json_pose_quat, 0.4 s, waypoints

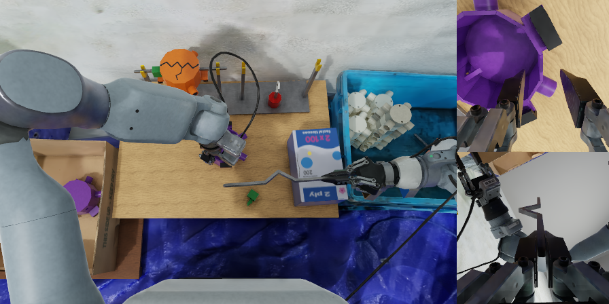R 295 -216 443, -6 100 -2, -92 -5 39, 7. L 404 54 248, 0 0 -100, -86 51 0, 34. Camera 143 1 1184, 28 1 -96, 0 -100 -2
{"right": {"position": [0.295, -0.216, 0.443], "rotation": [0.370, -0.414, 0.583, 0.594], "gripper": 0.007}, "left": {"position": [0.404, 0.054, 0.248], "rotation": [0.002, 0.493, -0.870, 0.002], "gripper": 0.034}}

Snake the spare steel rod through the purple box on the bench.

{"right": {"rotation": [0.369, -0.414, 0.582, 0.594], "gripper": 0.000}, "left": {"position": [0.403, 0.054, 0.212], "rotation": [0.005, 0.497, -0.868, 0.001]}}
